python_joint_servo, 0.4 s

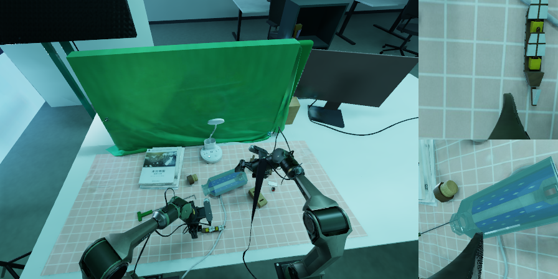R joints 4 100 -79 33 60 -3, 394 -166 165, 25 48 -84, -6 -86 -51, 99. L joints -45 89 -53 -10 48 50, 208 72 80, 3 -25 -97, -100 -8 -1, 46. Camera -42 31 916, 66 -4 -75, -8 -100 -2
right.servo_j([0.068, 1.748, -1.386, 0.579, 1.039, -0.052])
right.gripper.move(0.099)
left.servo_j([-0.781, 1.561, -0.919, -0.167, 0.831, 0.880])
left.gripper.move(0.046)

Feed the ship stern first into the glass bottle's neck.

right.gripper.move(0.100)
left.servo_j([-0.843, 1.598, -0.873, -0.169, 0.742, 0.840])
